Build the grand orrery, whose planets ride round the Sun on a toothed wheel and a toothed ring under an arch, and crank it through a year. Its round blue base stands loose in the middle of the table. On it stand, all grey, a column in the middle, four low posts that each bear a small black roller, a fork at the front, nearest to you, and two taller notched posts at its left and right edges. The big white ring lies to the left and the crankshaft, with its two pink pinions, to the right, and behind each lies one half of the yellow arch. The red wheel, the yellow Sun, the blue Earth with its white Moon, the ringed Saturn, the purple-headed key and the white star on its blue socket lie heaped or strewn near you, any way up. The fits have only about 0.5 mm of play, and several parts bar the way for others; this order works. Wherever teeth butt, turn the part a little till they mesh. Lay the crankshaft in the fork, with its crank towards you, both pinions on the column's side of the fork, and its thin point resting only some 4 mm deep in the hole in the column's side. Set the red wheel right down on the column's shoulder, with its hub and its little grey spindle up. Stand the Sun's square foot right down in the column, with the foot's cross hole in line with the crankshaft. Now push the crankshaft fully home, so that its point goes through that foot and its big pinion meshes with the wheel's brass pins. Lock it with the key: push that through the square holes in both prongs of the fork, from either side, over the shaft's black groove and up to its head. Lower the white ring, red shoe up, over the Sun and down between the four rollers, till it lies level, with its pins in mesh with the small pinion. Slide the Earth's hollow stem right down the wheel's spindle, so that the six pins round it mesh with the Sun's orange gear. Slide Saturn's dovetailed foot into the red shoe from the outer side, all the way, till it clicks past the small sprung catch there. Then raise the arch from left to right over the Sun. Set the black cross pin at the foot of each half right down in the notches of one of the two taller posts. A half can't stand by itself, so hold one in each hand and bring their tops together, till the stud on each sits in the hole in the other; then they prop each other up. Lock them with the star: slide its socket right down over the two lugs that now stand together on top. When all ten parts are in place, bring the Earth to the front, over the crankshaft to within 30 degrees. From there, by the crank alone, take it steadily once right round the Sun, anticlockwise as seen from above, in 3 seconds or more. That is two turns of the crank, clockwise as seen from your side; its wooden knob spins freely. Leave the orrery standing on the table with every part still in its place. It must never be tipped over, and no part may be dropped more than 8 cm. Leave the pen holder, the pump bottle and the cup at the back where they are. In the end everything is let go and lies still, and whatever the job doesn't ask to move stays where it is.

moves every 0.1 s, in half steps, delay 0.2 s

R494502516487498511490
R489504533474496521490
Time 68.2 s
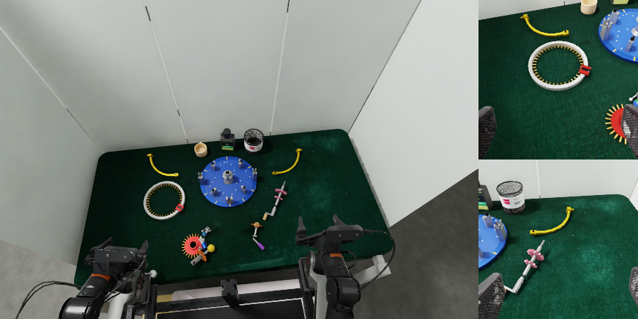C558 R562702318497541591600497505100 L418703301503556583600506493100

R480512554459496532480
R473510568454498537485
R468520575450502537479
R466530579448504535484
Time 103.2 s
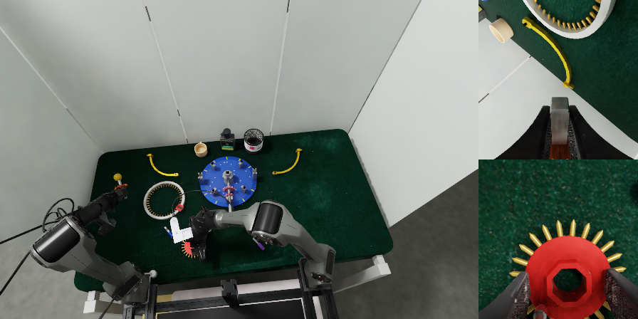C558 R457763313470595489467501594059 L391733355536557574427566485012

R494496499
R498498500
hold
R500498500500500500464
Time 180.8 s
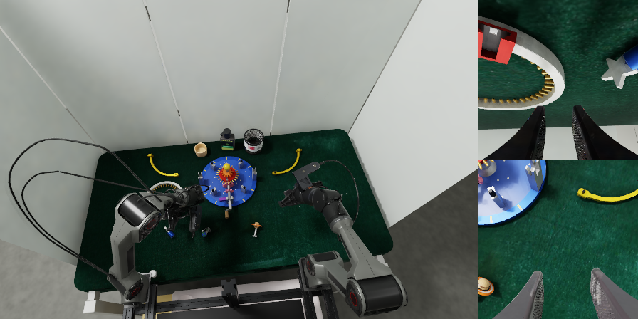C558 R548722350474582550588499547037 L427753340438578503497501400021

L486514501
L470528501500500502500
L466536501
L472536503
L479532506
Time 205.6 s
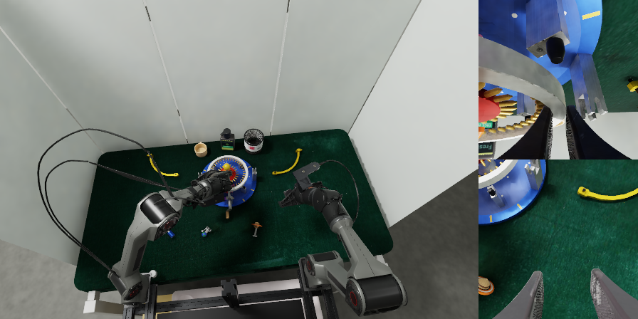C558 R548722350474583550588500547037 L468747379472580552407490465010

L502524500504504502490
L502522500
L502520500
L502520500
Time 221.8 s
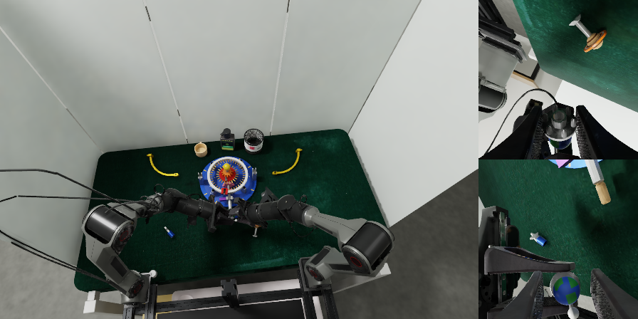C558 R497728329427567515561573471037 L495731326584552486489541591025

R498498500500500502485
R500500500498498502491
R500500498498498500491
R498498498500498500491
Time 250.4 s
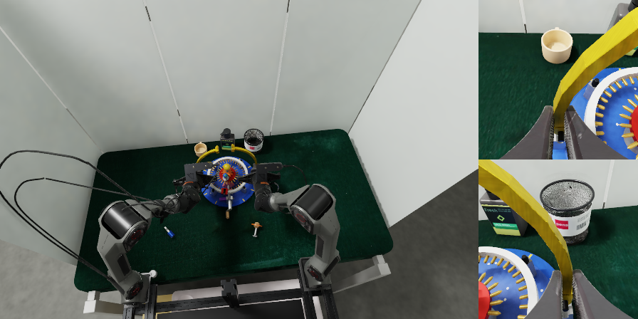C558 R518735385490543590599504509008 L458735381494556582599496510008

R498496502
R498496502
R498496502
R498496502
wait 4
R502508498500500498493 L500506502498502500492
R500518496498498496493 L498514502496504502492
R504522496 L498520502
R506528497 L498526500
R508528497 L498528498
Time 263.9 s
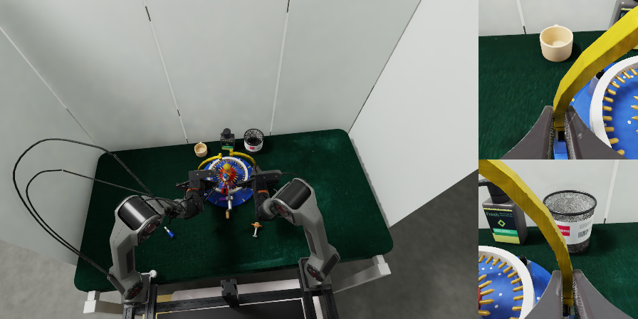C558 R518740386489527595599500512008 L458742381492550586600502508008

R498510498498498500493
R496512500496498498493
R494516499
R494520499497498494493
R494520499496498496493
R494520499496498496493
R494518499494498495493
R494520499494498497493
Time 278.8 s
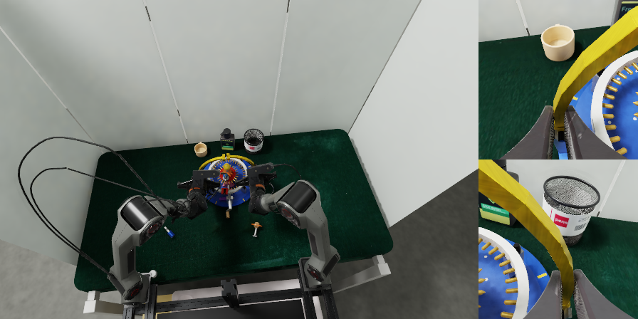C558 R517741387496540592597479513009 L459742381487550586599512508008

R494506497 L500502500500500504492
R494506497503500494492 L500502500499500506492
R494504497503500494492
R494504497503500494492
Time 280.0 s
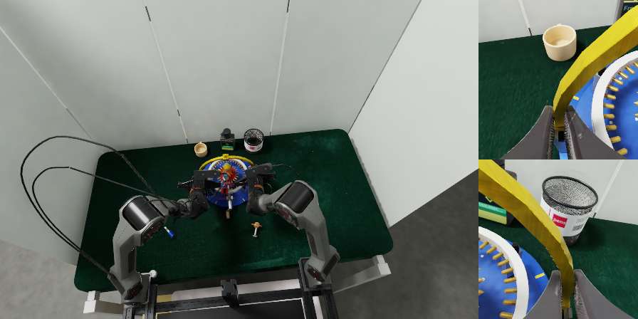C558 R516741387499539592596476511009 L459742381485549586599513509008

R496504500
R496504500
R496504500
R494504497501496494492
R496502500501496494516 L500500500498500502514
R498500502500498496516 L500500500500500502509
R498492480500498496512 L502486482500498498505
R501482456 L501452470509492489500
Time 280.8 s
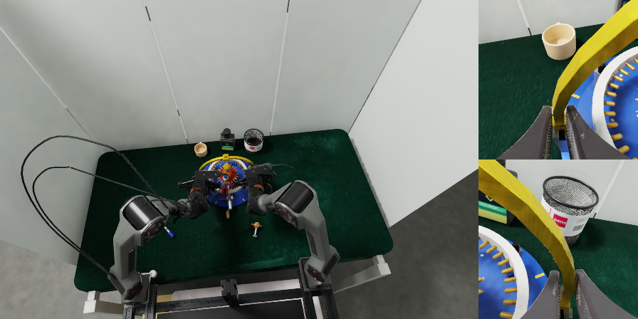C558 R516741388499539592596474512016 L459744380486551585598518506014

R509474437 L501448454507492487500
R515468429 L497440453509492487500
R535466435488496515500 L480444462499492470500
R548468441473488523500 L467454470487492452500
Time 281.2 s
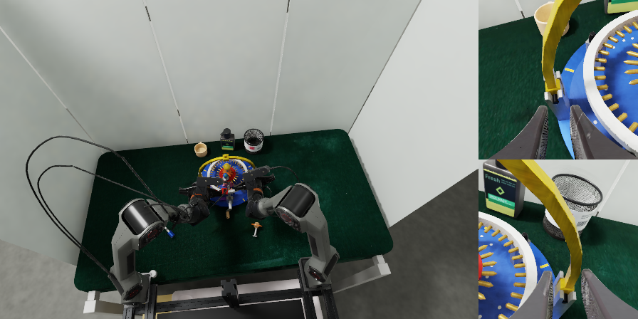C558 R515740382498540592595472515022 L460745373487555582598520502017

R562472440463482530500 L453470469476488437500
R569476437457478532500 L443480464469486430500
R571476431459478526500 L440484462465482432505
R570478429462478522500 L440486460463478434505
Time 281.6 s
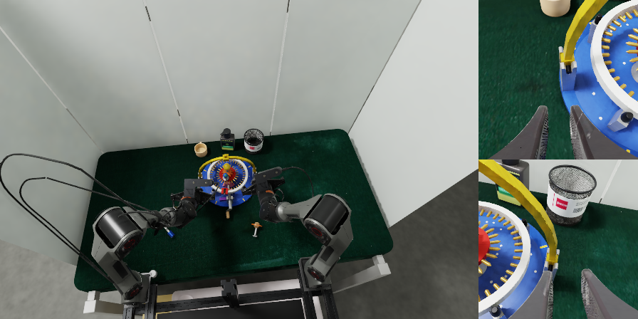C558 R523733373486551585596485525022 L455743364498567574600500502017

R570480429465482512500 L442486462458472439505
R572482427466484502500 L439486464455468445500
R572484427463484490500 L439488464451466453500
R569482431461484484500 L439490464448464458500
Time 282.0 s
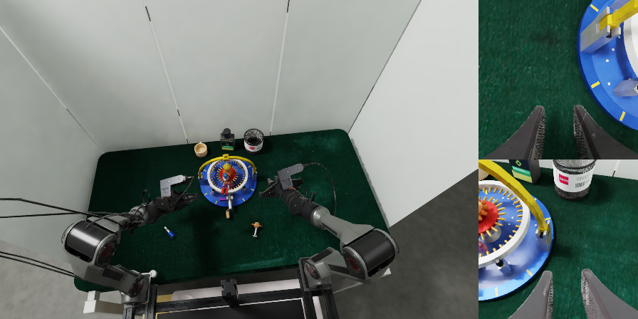C558 R535727364470564571593501538022 L445745355517583554594470516023

R560480442468488483500 L441488470447466464505
R554480447473494485500 L440486476445466470500
R532488463485498492500 L440492476440468476500
R514494479492502497500 L440494474438470480500
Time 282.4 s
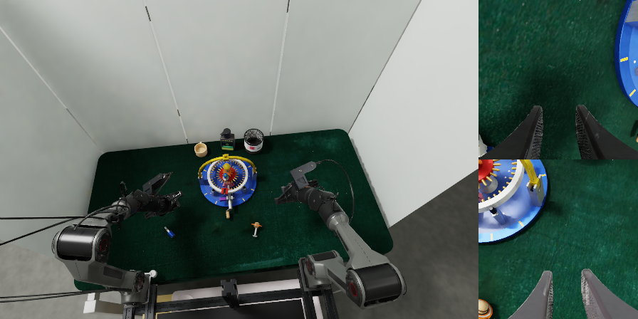C558 R546724354471579554588500547022 L436748346530592527582461542027

R503496490 L442498476435474485500
R500494496 L444500478433478491500
R498494496500504504500 L446496476434480495500
R496494496499504506500 L447492472436482499500
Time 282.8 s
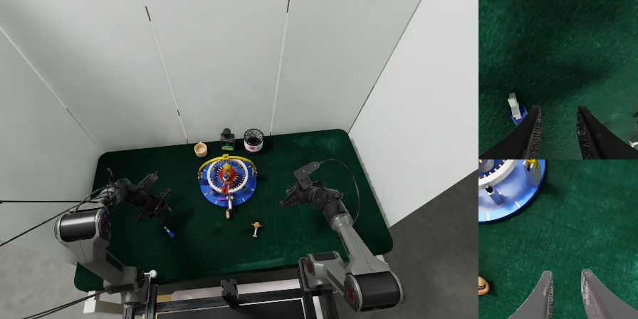C558 R549723351474583549587499549022 L429749339540592494572473564028

R496496498500504504500 L466508478456486499500
L486526484472490499500
L494522499490492501500
L493508509500492504500
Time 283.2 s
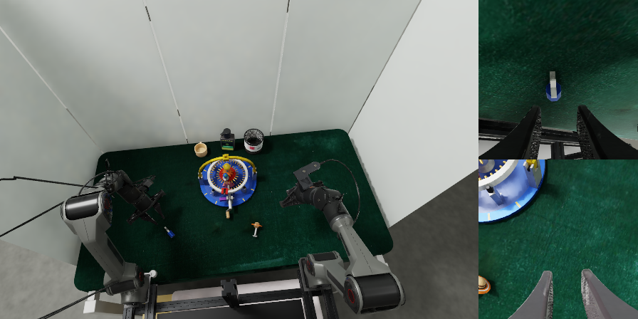C558 R549723351473583550588500548022 L423752332544582465569494572028

L490498517505492507500
L490494519505492507500
L490494519505492507500
L490494519505492507500
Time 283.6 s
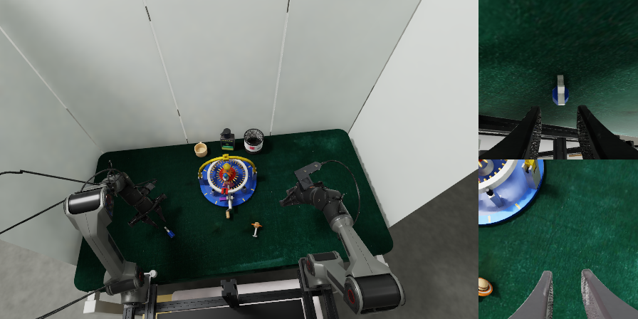C558 R549722351473583550589501546022 L424754330545580460569497573028

L490494517506492505500
L492496515506494505500
L493496511506496505500
L495498508
L498500504
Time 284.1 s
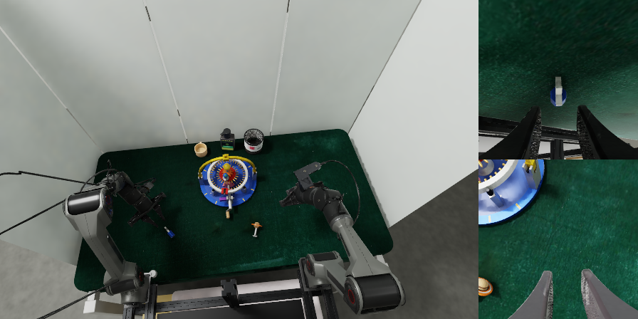C558 R549722351473583550589501546022 L423754332545581462567497574028

hold
hold
hold
L509516491494502495500
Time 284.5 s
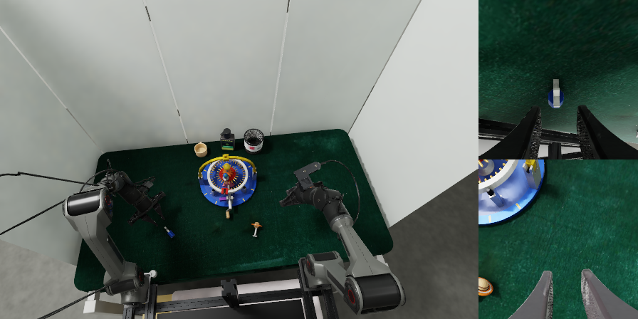C558 R549722351473583550589501546022 L423754332544582464567497575028

L520532482487504491500
L525538476485504490500
L527538475487504491500
L529532477493504493500
L529530477494502495500
L527528477
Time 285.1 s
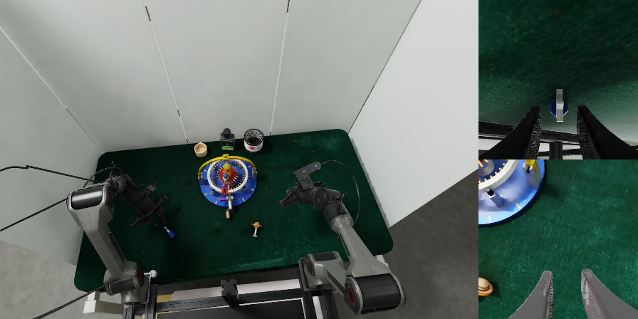C558 R549722351473583550589501546022 L424759330546579459567499574028

L527528477
L520520480
L516512484
L511506487
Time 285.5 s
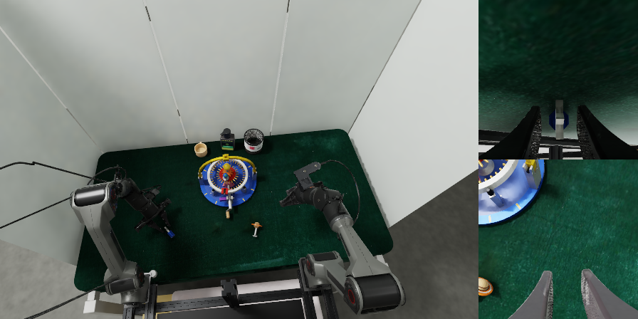C558 R549722351473583550589501546022 L427763328546578459567500574028

L511504487496502496500
L511504487496502496500
L511504487496502496500
L509504491
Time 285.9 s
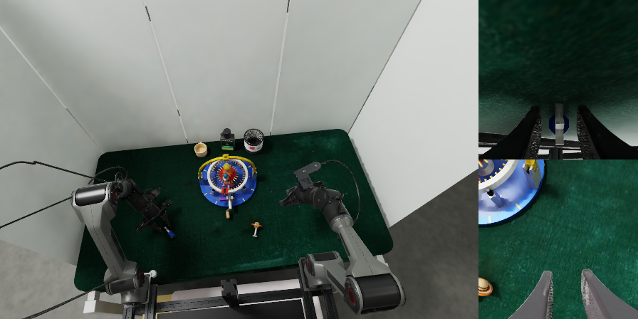C558 R549722351473583550589501546022 L427764328546578459567499574028

L507502495
L502500496
hold
hold
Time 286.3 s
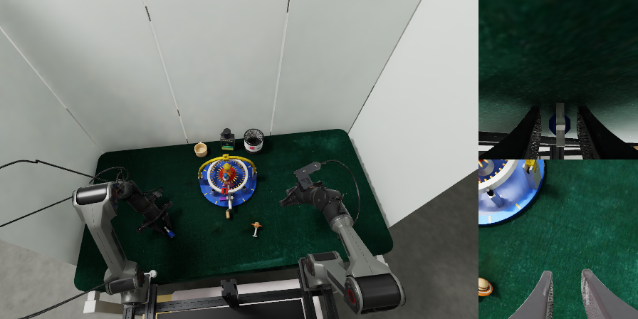C558 R549722351473583550589501546022 L429764326547577457567499574028

L500500500500500500471
L500500502500500500471
L500500500500500500486
L500500502500500500494
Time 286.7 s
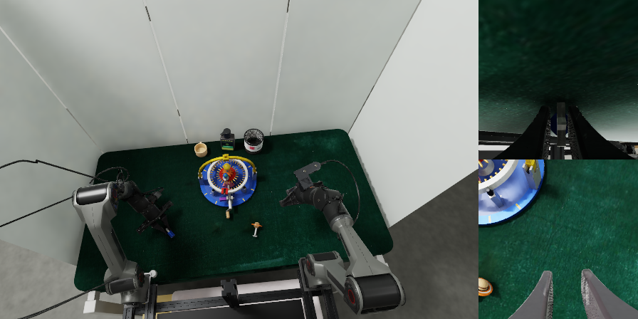C558 R549722351473583550589501546022 L429764326547577457568499574010

L500500502500500500495
L500500500500500500495
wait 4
R481496508514494497500 L500478502
R462492516527488495500 L500456502
R439484522542482498500 L505442509504508504495
R425476524552480503500 L509436513507516509495
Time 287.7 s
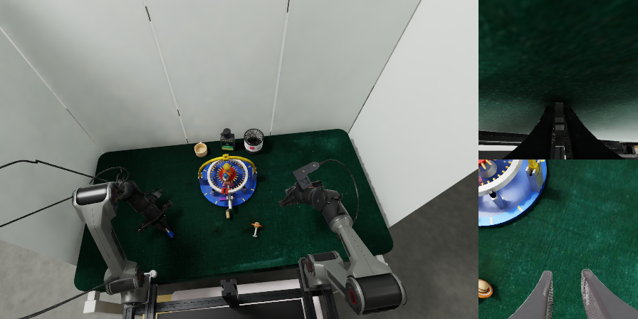C558 R547722352473581552587498549022 L429763326547577458568499574006

R415470527553480513500 L521438526518532516495
R409468529552480521500 L532440538528544521495
R415470529541482528500 L543436547536552524495
R440482520524486525500 L529454531524534517495
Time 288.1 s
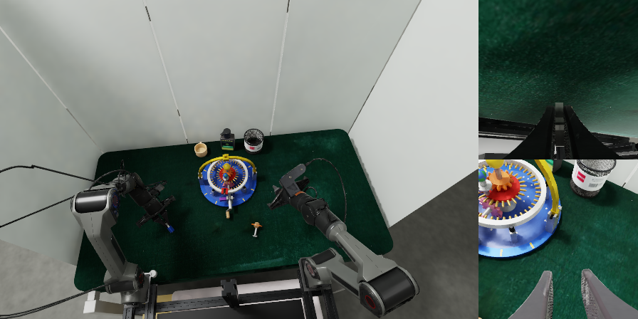C558 R534718356464562569580484557022 L432754330538583459576497565006

R434486517517482530500 L533450534526534519495
R424486518512478535500 L542440544534536522495
R419482526512476543500 L558424560546544525495
R433482521504478541500 L567414571552542523495
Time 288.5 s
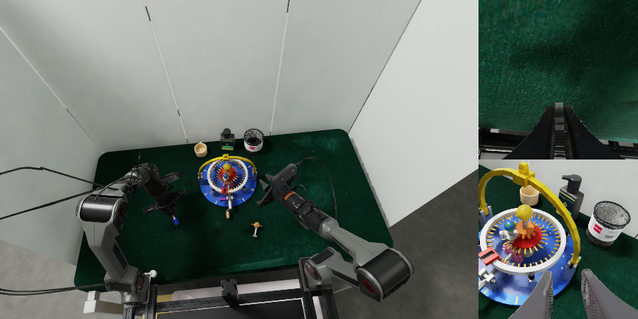C558 R522714360448543574576484563022 L438747337520592466590497544006

R446482513500480536500 L571408576554538524495
R469486509500488522500 L572406580554530522495
R485492507499496512500 L574404582554524518495
R499498508 L574404582553516515495
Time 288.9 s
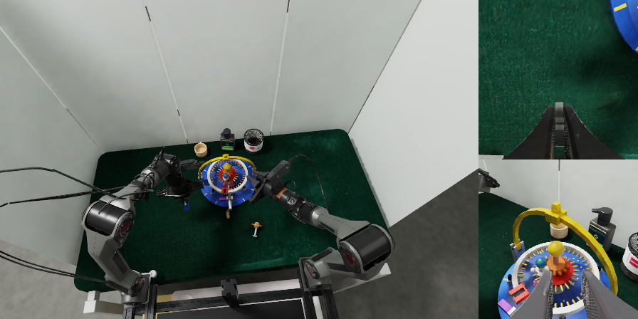C558 R511712362432529567570497572022 L451735349502600491598499519006

R501502508 L574402582553512513495
R501502508 L574406584553508510495
R503502508 L574408584554504508495
R503500506 L574406586552498505495
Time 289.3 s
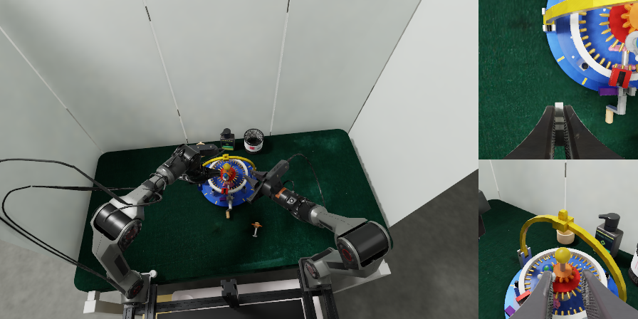C558 R510712362430527566568499573022 L467718364495597524600503506006

R503498506 L577404588552496501495
L572406584551494497495
L568408577551492495495
L545450553537492496495
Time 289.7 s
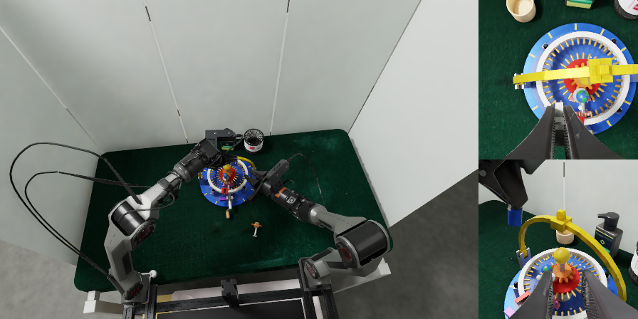C558 R510712363430527567569500572022 L479706376495588547600503505006

L527490535524492496495
L510504519514496497495
L505500515510498497495
L501492510508498497495
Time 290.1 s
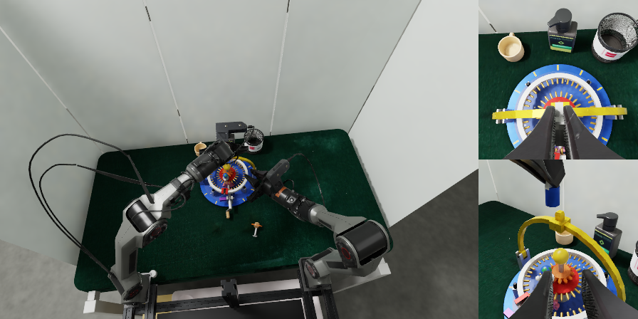C558 R510712363430526567569500572022 L487701384494579561600501508006

L501486508506498497494
L501486506506500497494
L501486506506500499494
L501486506
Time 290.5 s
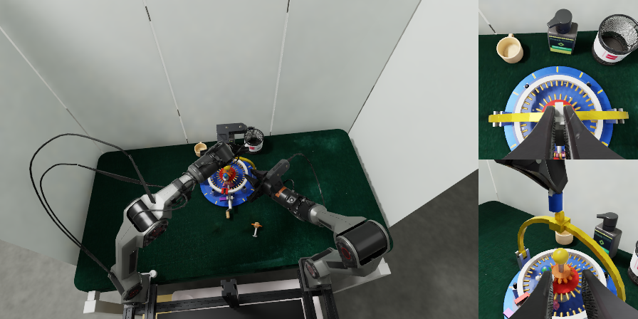C558 R510712363430526567569500572022 L487702384493578562600501509006

L500488504
L500490502
L502490502
L502492500
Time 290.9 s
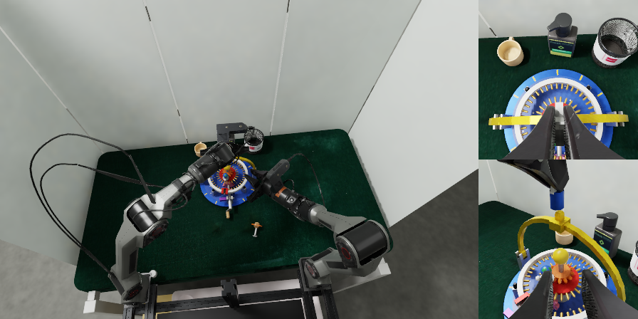C558 R510712363430526567569500572022 L487702385493577563600501509006

L500494500
hold
hold
hold
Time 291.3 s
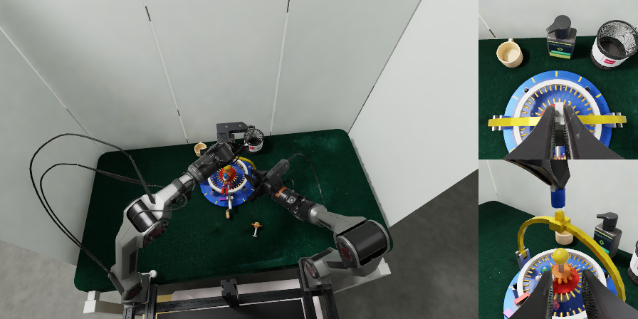C558 R510712363430526567569500572022 L487701385494577564600500509006

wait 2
L498506504
L495510506502498500494
L493514507
L491516507502498500494
L491512505
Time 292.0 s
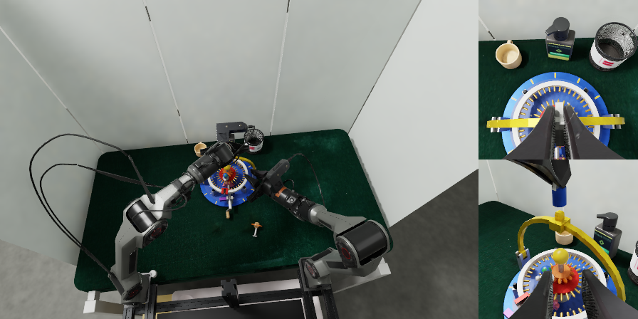C558 R510712363430526567569500572022 L488701385494576565600500509006

L494506503
L494504503
L494504501
L494504501
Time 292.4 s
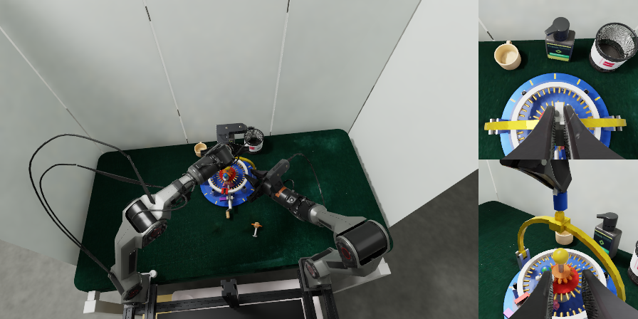C558 R510712363430526567569500572022 L488702386495575566600499509006

L494504501
L494502501
L496502502
hold
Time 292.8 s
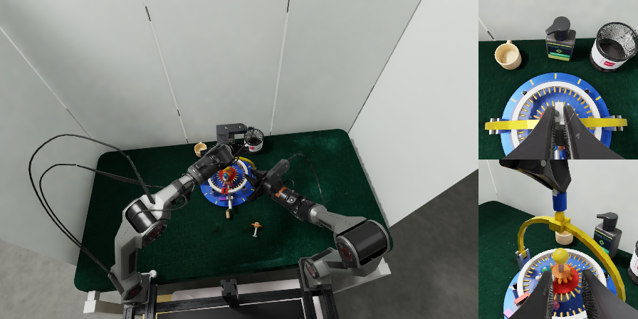C558 R510712363430526567569500572022 L487703386494575565600500509006

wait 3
L500504500
L502508500500502502494
L502510500
L502510500
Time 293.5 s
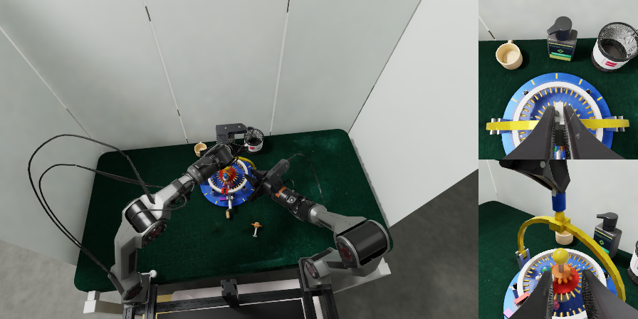C558 R510712363430526567569500572022 L487703386494575565600500509006

L502514500
L502516500
L502514500
L500514500
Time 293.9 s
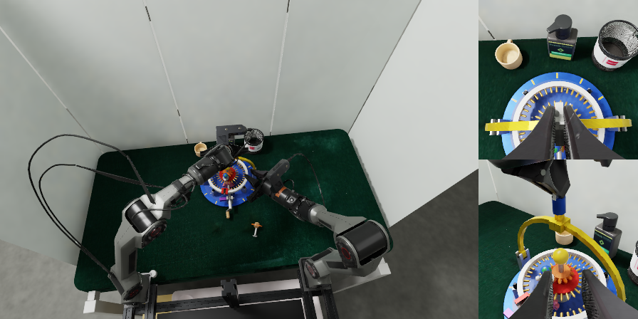C558 R510712363430526567569500572022 L487705386494575566600500509006

L500518500
L500518500
L500512500
L500508500
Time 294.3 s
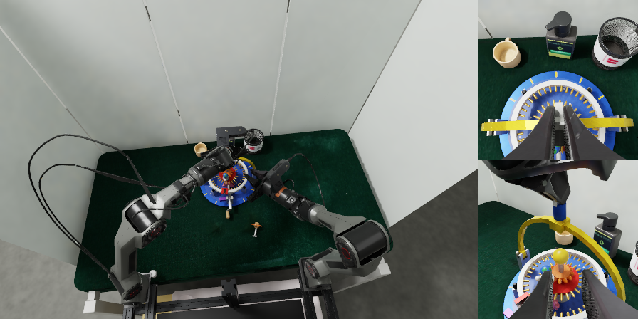C558 R510712363430526567569500572022 L487707386494575566600500509006

L500508498
L500508498
L500508498
L500508498
L500508498
L500508498
L500506498
L500506498
L500506498
L500506498
L500506498
L500504498
L498504500
L498504500
L498504500
L500504498
L500504498
L500504500
L498504500
hold
L500502500500500500524
L500500500500500500524
L504480482500502500517
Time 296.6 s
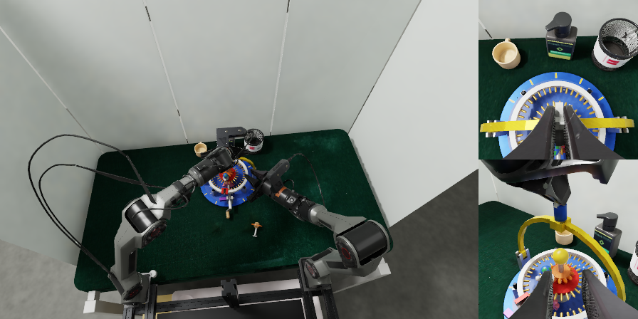C558 R510712363430526567569500572022 L487707386494575566600500509009

L509450467
L503434454
L497426447502504496500
L464450444490518501500
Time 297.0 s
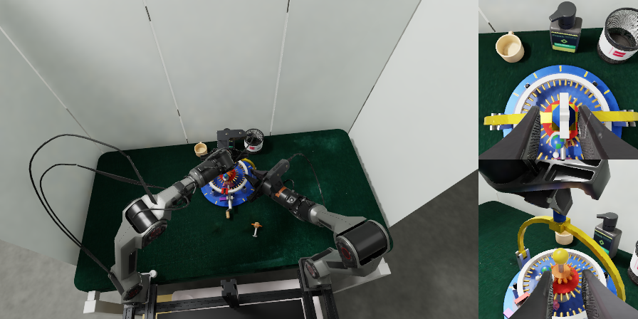C558 R510712363430526567569500572022 L486708383492576564600503509029

L430476440479532508500
L402502434473544507500
L390514436474548503500
L390518436480546496500
